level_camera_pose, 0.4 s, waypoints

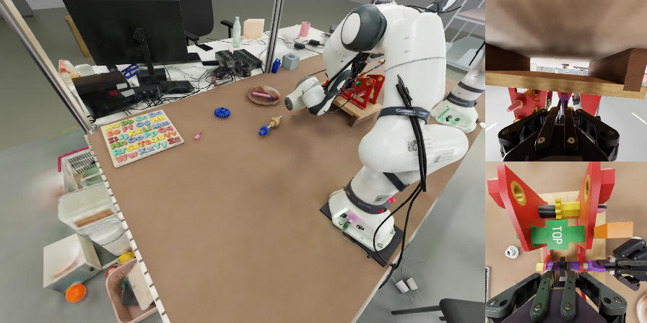R 648 517 1081, 6 100 -3, -85 4 -52, 25. L 560 548 1033, 85 1 53, -53 10 84, 9. Camera 669, 5 76 65, 100 -7 0
R662629520506600497415504448025 L640637508585501553447510584009

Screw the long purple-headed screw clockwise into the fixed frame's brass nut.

R661613521506600496414503449025 L640637508585501553447510584000
